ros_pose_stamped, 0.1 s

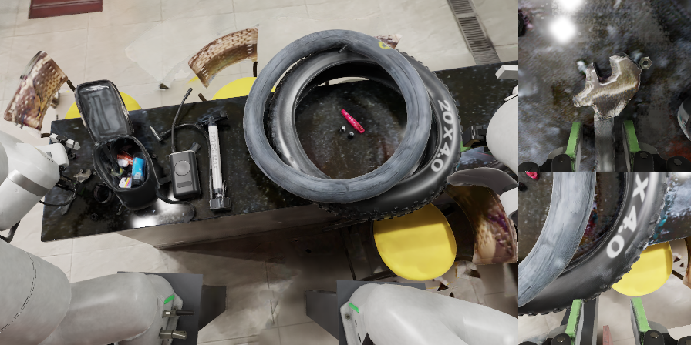R 356 -452 295, 17 0 -99, -1 -100 0, 44. L 312 579 11, 1 0 -100, -27 -96 0, 39. Camera 67 -5 907, 33 3 -94, 4 -100 -1
right_pose: {position: {x: 0.3559, y: -0.4523, z: 0.2947}, orientation: {x: 0.996, y: -0.004, z: 0.084, w: 0.001}}
right_gripper: {position: 0.0444}
left_pose: {position: {x: 0.3117, y: 0.5790, z: 0.0114}, orientation: {x: 0.991, y: -0.137, z: 0.004, w: 0.000}}
left_gripper: {position: 0.0386}

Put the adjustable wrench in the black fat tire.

right_pose: {position: {x: 0.3559, y: -0.4523, z: 0.2948}, orientation: {x: 0.996, y: -0.004, z: 0.084, w: 0.001}}
right_gripper: {position: 0.0442}
left_pose: {position: {x: 0.3114, y: 0.5786, z: 0.0122}, orientation: {x: 0.991, y: -0.137, z: -0.002, w: 0.001}}
left_gripper: {position: 0.0001}
